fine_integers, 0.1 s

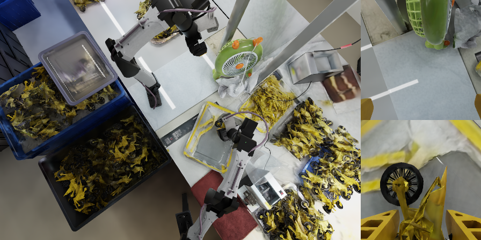R 331 75 66, -9 47 -88, 99 15 -2, 43. L 268 447 320, 49 2 -87, 2 -100 -1, 94. Camera 71 20 955, 5 18 -98, 97 -26 0
33076,7469,6584,-17735,-20602,-4287,4278,26823,44746,31984,-30225,-196,-7853,9400

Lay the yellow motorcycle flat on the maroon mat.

33157,7488,7300,-17632,-20662,-4515,3278,26827,44747,31991,-30224,-195,-7858,9400
